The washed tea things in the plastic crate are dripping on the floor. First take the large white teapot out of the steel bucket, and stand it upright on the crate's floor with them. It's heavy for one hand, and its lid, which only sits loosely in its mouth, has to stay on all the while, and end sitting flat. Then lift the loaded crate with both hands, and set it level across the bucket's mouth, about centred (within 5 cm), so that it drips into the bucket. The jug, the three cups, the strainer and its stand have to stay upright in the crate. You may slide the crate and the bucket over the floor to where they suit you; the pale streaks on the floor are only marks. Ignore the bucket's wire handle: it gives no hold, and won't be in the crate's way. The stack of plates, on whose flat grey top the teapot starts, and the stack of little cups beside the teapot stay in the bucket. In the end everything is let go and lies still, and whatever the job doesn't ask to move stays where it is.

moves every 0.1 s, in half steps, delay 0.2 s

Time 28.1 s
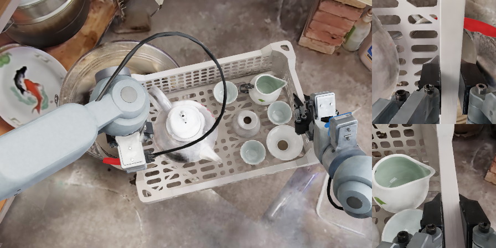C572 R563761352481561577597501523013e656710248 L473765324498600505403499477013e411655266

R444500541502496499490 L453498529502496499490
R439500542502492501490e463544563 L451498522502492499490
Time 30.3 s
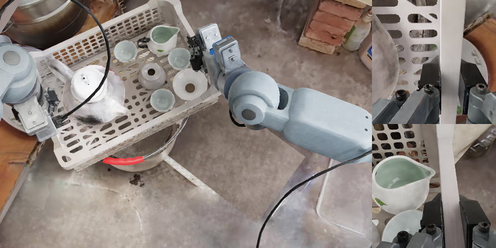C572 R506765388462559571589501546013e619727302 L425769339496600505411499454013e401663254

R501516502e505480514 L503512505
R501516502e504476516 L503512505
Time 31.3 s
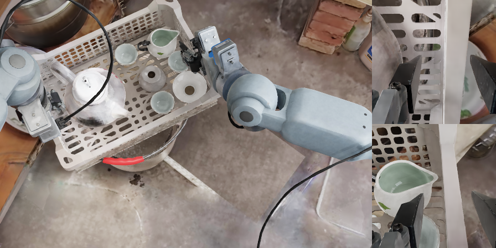C572 R505768388461558571588502547045e619724304 L426773340497600506411500454045e402663256

R505514497
R505494495 L504482501
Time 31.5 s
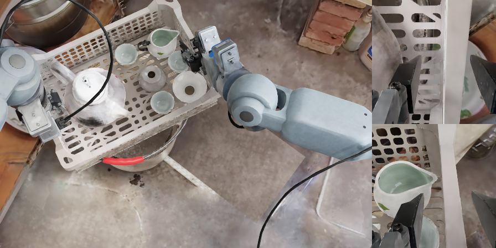C572 R505768389461558572588501547045e619724304 L426773340497600506411500454045e402663256

R508476492502500499500 L508462502
R509444490506500500500 L510434509
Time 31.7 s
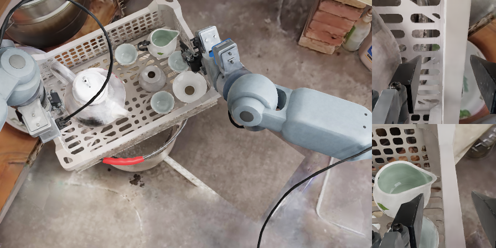C572 R505767388461558571588501547045e619724304 L426773339497600505412500453045e402663256

R508432486506500500500e519468507 L514418510
R503436488506498502500e518466511 L512424511
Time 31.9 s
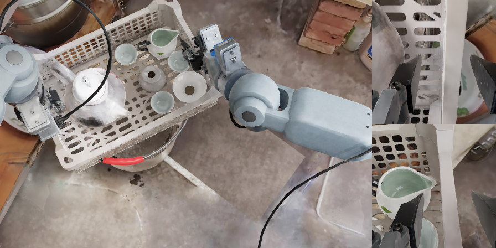C572 R506763388461557573589501546045e621722304 L426768339497600505412500453045e402661255

R503454488506498500500 L510442509
R504488491 L505472503
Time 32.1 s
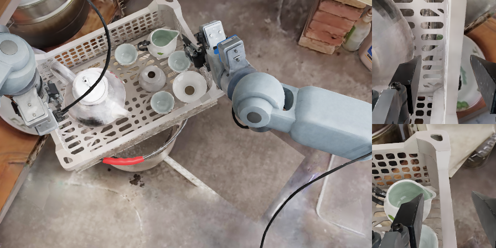C572 R506755387461554574589501546045e622720305 L427760340497600505412500453045e402657255

R502506494 L503490503
R503512497
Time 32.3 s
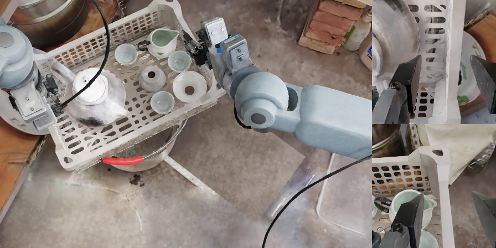C572 R506750386460552575589501546045e623718305 L428755341497600506412500453045e403655254

R503512497
R503512497
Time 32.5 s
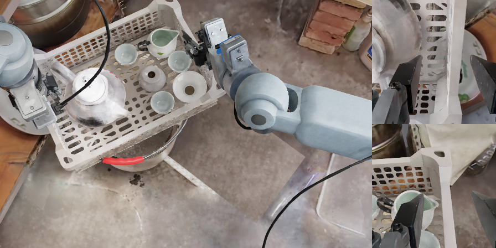C572 R506750386460552575589501546045e623718305 L428755341497600506412500453045e403655254

R504512499
R504512499
R502510499
R502510499
R502510499
R502510499
R502510499
R502508501
R502506501
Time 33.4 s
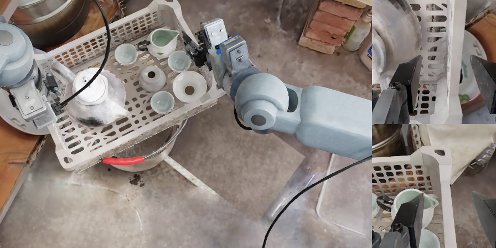C572 R507750386460553575589500546045e623718305 L428755341497600506412500453045e403655254

hold
hold
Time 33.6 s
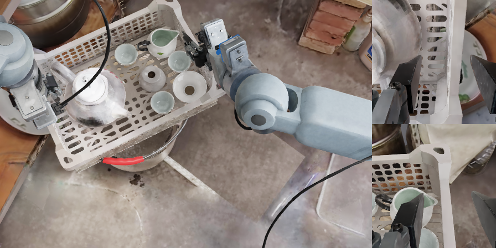C572 R507751386461553575589500546045e623718305 L428755341497600506412500453045e403655254

hold
hold
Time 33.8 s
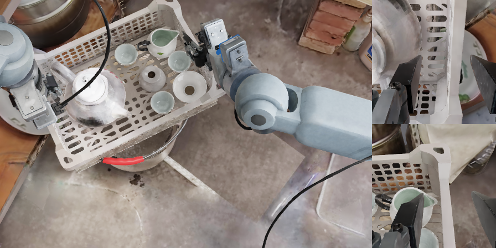C572 R507751386461553575589500546045e623718305 L428755341497600506412500453045e403655254

hold
hold
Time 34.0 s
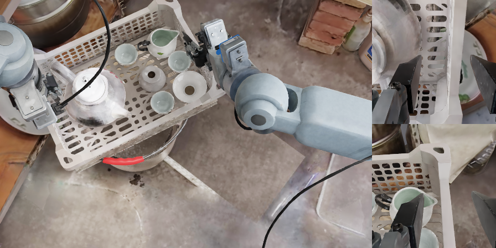C572 R507751386461553575589500546045e623718305 L428755341497600506412500453045e403655254

hold
hold
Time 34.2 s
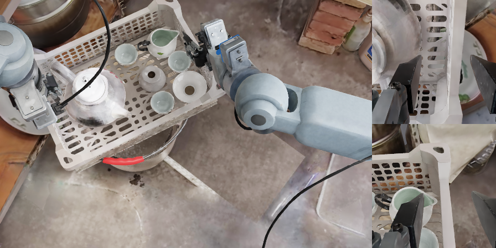C572 R507751386461553575589500546045e623718305 L428755341497600506412500453045e403655254

hold
hold
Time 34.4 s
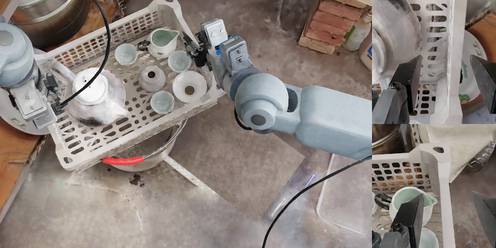C572 R507751386461553575589500546045e623718305 L428755341497600506412500453045e403655254

hold
hold
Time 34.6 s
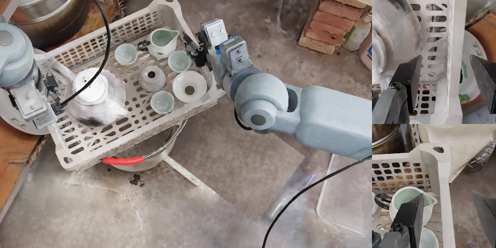C572 R507751386461553575589500546045e623718305 L428755341497600506412500453045e403655254

hold
hold
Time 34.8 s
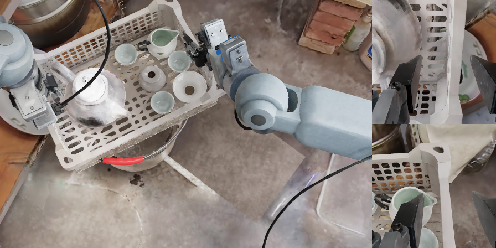C572 R507751386461553575589500546045e623718305 L428755341497600506412500453045e403655254

done
